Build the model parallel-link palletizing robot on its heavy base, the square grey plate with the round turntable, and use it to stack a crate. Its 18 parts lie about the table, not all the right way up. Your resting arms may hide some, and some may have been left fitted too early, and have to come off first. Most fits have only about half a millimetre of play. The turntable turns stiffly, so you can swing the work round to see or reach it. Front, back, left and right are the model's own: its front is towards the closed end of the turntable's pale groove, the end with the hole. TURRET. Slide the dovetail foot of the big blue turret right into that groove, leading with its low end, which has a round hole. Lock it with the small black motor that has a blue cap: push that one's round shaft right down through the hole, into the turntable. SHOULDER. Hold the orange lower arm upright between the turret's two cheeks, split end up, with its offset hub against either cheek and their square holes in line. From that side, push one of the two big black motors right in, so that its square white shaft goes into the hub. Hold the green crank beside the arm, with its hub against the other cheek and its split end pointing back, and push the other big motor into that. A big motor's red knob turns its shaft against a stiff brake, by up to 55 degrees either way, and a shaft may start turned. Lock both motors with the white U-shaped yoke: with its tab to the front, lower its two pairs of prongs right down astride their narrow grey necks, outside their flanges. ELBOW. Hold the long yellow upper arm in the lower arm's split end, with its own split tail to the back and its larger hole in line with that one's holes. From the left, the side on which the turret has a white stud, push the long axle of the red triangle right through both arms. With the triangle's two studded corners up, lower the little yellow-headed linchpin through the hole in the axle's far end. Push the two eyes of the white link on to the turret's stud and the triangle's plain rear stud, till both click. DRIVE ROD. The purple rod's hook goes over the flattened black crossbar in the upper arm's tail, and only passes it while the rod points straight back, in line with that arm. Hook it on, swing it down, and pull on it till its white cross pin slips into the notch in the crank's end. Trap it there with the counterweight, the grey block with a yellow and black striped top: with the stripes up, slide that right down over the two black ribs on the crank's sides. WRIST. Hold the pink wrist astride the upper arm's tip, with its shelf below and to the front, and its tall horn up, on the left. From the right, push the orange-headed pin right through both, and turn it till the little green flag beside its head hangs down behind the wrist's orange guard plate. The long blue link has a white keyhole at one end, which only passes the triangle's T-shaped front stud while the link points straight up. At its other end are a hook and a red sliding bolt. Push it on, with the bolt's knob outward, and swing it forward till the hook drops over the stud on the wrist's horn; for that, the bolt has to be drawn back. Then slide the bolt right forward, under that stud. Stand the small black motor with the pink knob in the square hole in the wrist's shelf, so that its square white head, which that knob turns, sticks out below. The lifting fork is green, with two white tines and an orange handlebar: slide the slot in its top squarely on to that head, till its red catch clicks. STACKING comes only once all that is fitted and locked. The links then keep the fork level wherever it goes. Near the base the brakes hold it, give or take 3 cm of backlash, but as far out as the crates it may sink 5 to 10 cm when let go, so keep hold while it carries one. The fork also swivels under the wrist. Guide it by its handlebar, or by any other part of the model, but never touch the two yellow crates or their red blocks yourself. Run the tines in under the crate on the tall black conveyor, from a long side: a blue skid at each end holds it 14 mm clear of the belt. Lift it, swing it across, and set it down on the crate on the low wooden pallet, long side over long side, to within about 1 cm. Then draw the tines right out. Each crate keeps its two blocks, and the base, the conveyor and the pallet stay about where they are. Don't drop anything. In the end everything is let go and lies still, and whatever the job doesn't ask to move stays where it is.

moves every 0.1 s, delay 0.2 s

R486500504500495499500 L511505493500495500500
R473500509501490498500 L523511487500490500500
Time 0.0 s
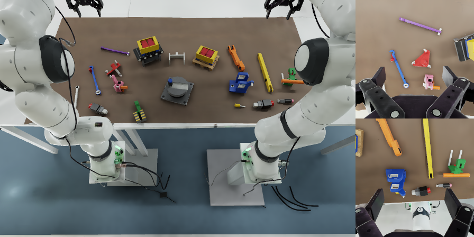C565 R609666448497599483599501489088e605607341 L392668460497600502600503505089e398606338

R460500513501485497500 L534516480500486499461
R454500517501482496500 L541519475501484499461
R455500520501481495500 L544518471502483499462
R471500518501486496500 L532512475502487499477
R472500517500486496500 L531511474502486499492
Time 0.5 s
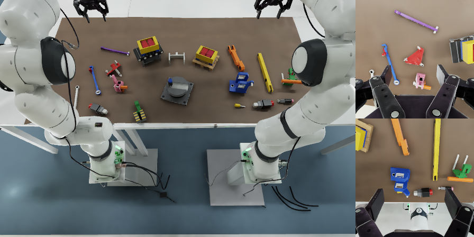C565 R597666449500599484600500501088e603608342 L401673457497600500598503518065e399606337

R471499515500485496500 L532512474502485498500
R464498514500482495500 L538516472502483498500
R472498511500486495500 L531513477502487498500
R470497503499486495500 L532513476502487499500
R469497495499485495500 L534514475503485499500
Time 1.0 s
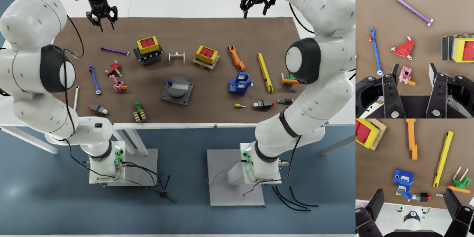C565 R583667454506599485598497519088e600609346 L412678449497600499594503534049e401605331

R464497490499483495500 L539516473503483498500
R474496492499487495500 L531512477502487498500
R475497486499486495500 L531512475502486498500
R477497480498485495500 L531513475502485498500
R474497473498483495500 L537515473502483498500
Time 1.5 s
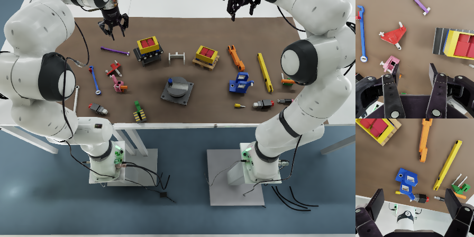C565 R570667451512598486593494535088e597610347 L424683443497600499587503549049e403605326

R482497477499487495500 L529512477502487499500
R483499472499486494500 L531512476502486499500
R484501467499484494500 L532513476502485499500
R481503461498482494500 L537515473502483498500
R488501468499486495500 L529512478502487498500
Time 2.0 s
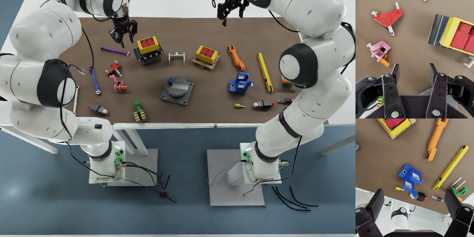C565 R559667445517598486586492550088e594610345 L435689436497600498578503563049e404605323

R495510468499486494500 L530512477502486498500
R502518468499485494500 L531513476502485499500
R505528466498483494500 L536515473502483499500
R506522474500487495500 L528511477502487499500
R512526477500486495500 L529512476502486499500
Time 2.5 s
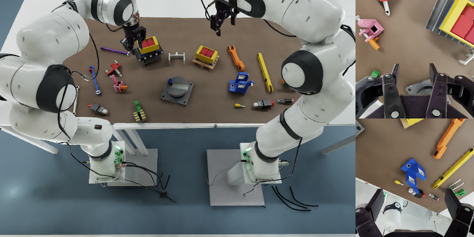C565 R551671434524596486576491565088e593608340 L447694430498600498566503575049e406605321

R517530480500484495500 L530512476502485498500
R521536479499482495500 L535515474502482498500
R518528483500486496500 L527511478502487498500
R519529482500486495500 L528512477502486499500
R520530482499485495500 L530513477502485499500
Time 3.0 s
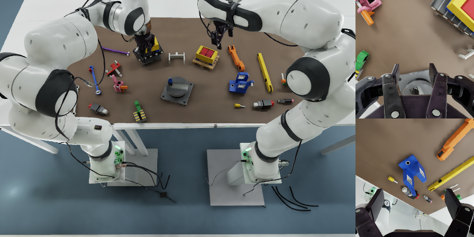C565 R553683427530594486564491577088e594607335 L458700423498600497552503585049e407605320

R522535481499482495500 L535515474502483499500
R518526484499486496500 L528512479501487498500
R519528483499486496500 L530513479501486498500
R519529483499484495500 L531515479501485498500
R521534482498482495500 L536518477500483498500
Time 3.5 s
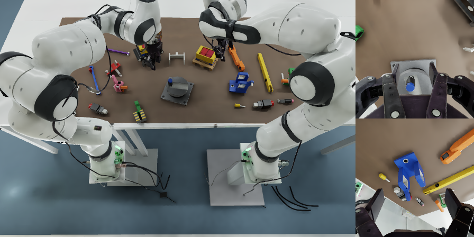C565 R558696422536593487550492586088e595606331 L469704415498600498538502593049e409605319

R517525484499486496500 L530516481500487498500
R518527484498486496500 L528517484500489498500
R519528484498485495500 L526519487499489498500
R520533483497483495500 L527521487499489498500
R517525486498486496500 L523518489498491498500
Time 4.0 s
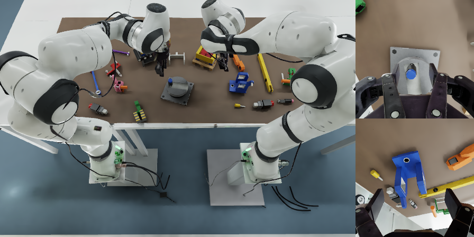C565 R563708417541590489536495593088e596606329 L478708409499600499523501597049e410605318

R516523486498487496500 L518520492499494498500
R515520489499487497500 L512520495499497498500
R514519490499488497500 L509520496
R513517491499489497500 L508520496
R510511493499491497500 L508516496
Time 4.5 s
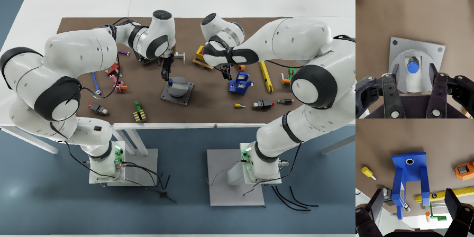C565 R568719413546588490523499597088e596606329 L483714406500600499516501599049e411606321

R509509495500493498500 L507511497
R508507498501495499500 L507508498
R508507499501495499500 L506506498
R508507499501496499500 L506505498
R509507499501496499500 L506505498
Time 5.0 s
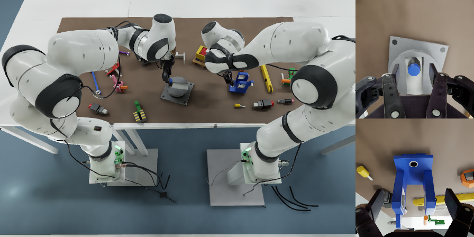C565 R570725410548587491517501599088e595606329 L484717406500600498516502599049e411606323

R509508500501497499500 L505505498
R509507501501497499500 L502504499
R508504502501497499500 L500502501
R507502503 L499500502
R506501503 L498499502
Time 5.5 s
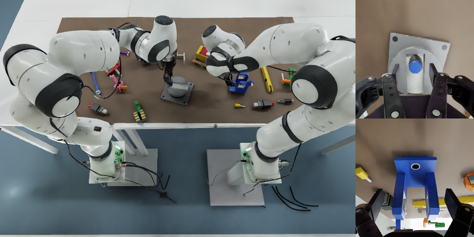C565 R571727409549587492515501599088e595606329 L486718405501600498515502599049e411606324

R506501503 L498499502
R506501503 L498499502
R505500502 L499499501
R504500501
R502499501
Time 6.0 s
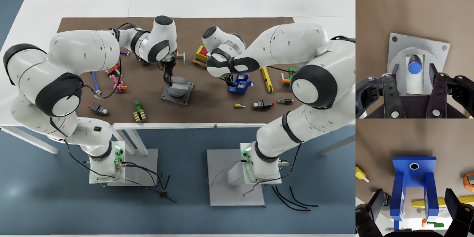C565 R572728410550587493514500599088e596606329 L485718405501600498514502599049e411606324

R501498500
R501498500
R500498500
R500498500
R500498500
R500498500
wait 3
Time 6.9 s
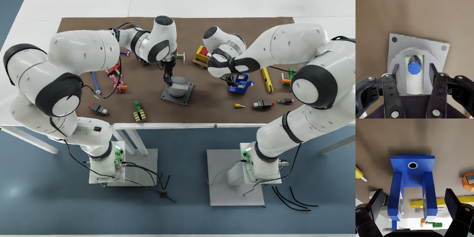C565 R573728410550587494513500599088e596606329 L485718405501600498515502599049e411606324

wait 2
R506508497 L501505500
R510514496 L502509499500499500500
R511515496 L503511499
R510516497 L503516498
R508514499 L502519498
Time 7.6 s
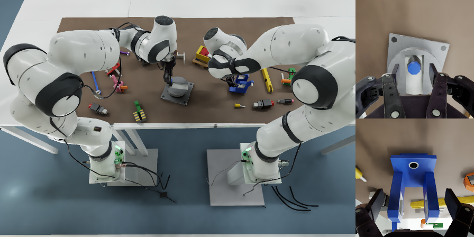C565 R574730409550587494512500599088e596606329 L485719406501600499514501599049e411606324

R506513500 L501519498
R504511501 L501517498
R504511501 L501513498
R503511501 L502509498
R503511502 L501506498
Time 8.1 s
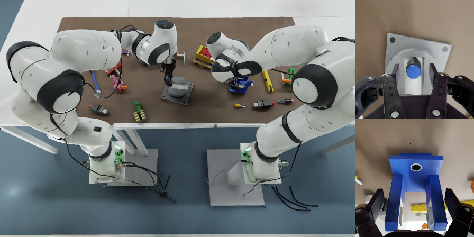C565 R578734408550587494512500599088e596606329 L486723406501600498514502599049e412606327

R503512502 L501505498
R502510502 L501505498
R500509502 L501505498
R499507503 L501505498
R498506503 L500504498
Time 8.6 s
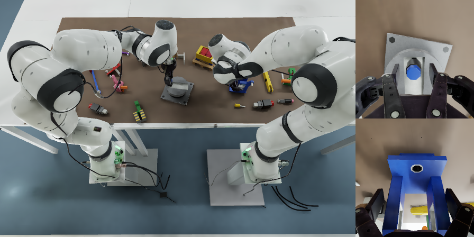C565 R579736408550587494511500599088e596606329 L486723405501600498514502599049e412606327

R498506504 L500502500
R498506504
R498506503
R497506502
R497505502
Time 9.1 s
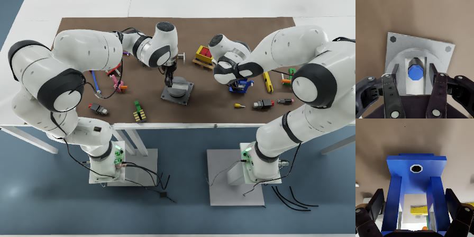C565 R580736408549587494512500599088e596606329 L486725405501600498514502599049e412606328

R497503502
R497500503
R498498503
R498498502
R500498500
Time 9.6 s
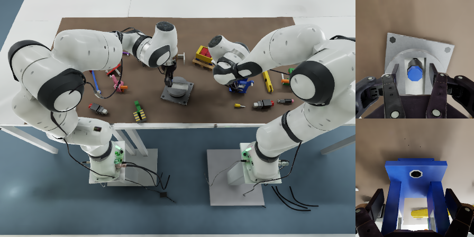C565 R579738408549587494513500599088e596606331 L486725405501600498514502599049e412606328

hold
R501499498
R501499498
R501499498
R501499498
R500499499
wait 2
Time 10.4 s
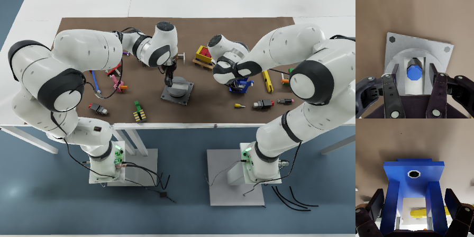C565 R579738409550587494513500599088e596606332 L486724405501600498514502599049e412606328

R500499500500500500460 L499500499500500500460
R500499500500501500460 L499500499500500500460
R500499500500501500460 L499500499500500500460
R500499500500501500460 L499500499500500500466
R500499500500500500460 L499500499500500500476
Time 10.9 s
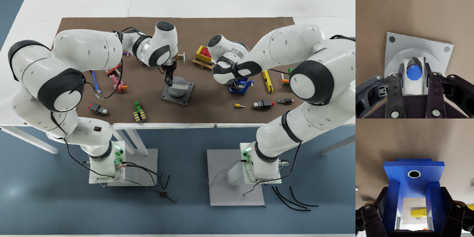C565 R579738409550586494513500599075e596606332 L486724405501600498514502599029e412606328

R499499500500500500460 L499501499500500500476
L499501499500500500476
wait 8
L500499500500494500490
L500497500500489500490
L500495500500487500490
L500494500500488500490
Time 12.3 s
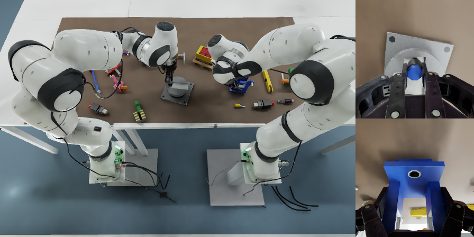C565 R579737409550586494513500599075e596606332 L486724405501600498512502599024e412606328

L500492500500494500490
L500491500500499500490
L500489500500506500490
L500488500500512500490
L500486500500517500490
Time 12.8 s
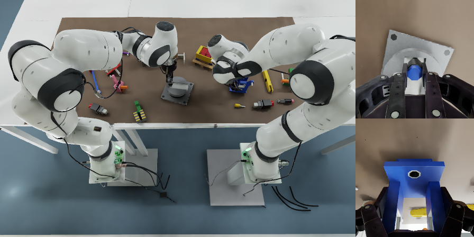C565 R579737409550586494513500599075e596606332 L486724405501600498504502600024e412606328

L500485500500519500490
L500484500500516500490
L500483500500513500490
L499483500500506500490
L499482501501501500490
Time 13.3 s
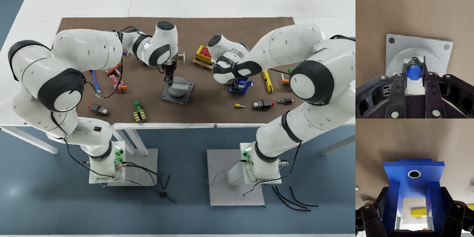C565 R579737409550586494513500599075e596606332 L486724405501600498521502598024e412606328

L499481501501494500490
L499481500501488500490
L499481500500483500490
L499482499500480500490
L500482499500483500490
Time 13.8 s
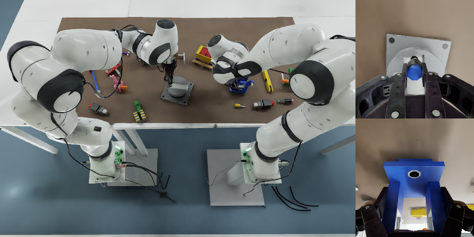C565 R579737409550586494513500599075e596606332 L486722405500600498519502598024e412606327

L500482499500486499490
L501482498500499499490
L501482498500510499490
L501484497499511499490
L501485497499508499490
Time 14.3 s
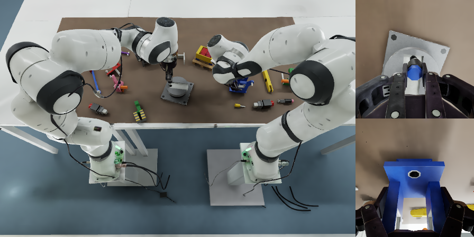C565 R579737409550586494513500599075e596606332 L486720406500600499506501600024e412606326

L501486497499504499490
L501487497
L501487498
L501488498
L501489498
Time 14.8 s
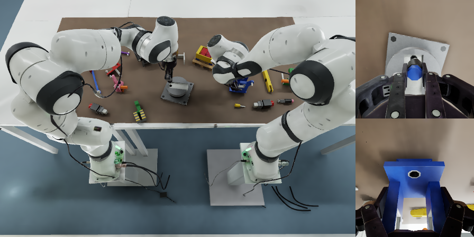C565 R579737409550586494513500599075e596606332 L486719406499600498513502599024e412606325

L500492498
L500495498
L500499498
L501502498
L501503498
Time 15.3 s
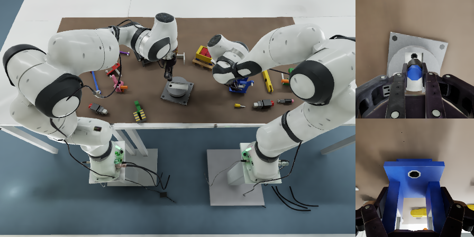C565 R579737409550586493513500599075e596606332 L486716406500600498514502599024e411606324

L501503499
L500503499
L500503500
L500503500
L500503500
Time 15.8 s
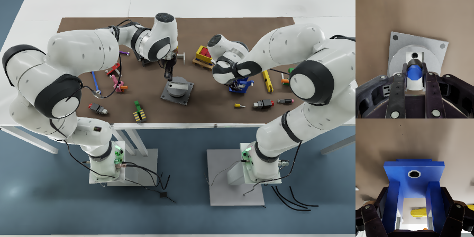C565 R579737409550586493513500599075e596606332 L486715405500600498514502599024e411606323

L501502500
L501501501
L502501501
L502501501
L502501501
L502501501
L502501501
L502501501
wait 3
R501486500 L492491500
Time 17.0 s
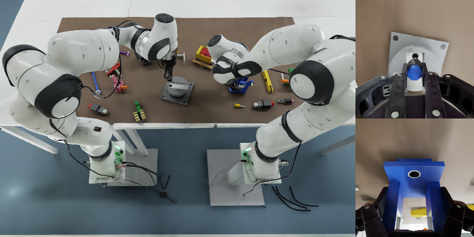C565 R579737409550586493513500599075e596606331 L486716405500600498514502599024e411606323

R500472500 L484481500
R490464498 L469479500
R480461497 L456477498
R472462495 L446477495
R476471494 L453481492
R471479493 L451484490502501501490
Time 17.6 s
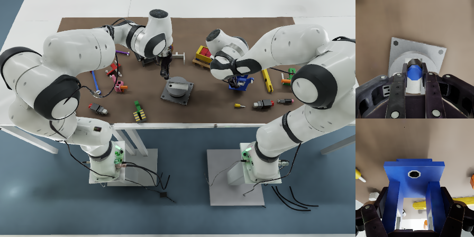C565 R576730408550586492515501599075e596606329 L480713407502600496513504599024e410605321

R466485493 L450486490
R460488492 L445487490
R466491495 L454488491
R464493495501501500490 L453488491
R461496496 L451488491
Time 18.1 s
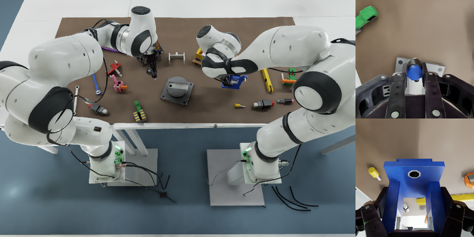C565 R564722405549587494513500599075e595605326 L465710407502600497513503599024e407606311

R456497496 L446488491
R463499498 L453489491
R461499498 L451488491
R459499498 L450488491
R454498496 L445487491502501502490
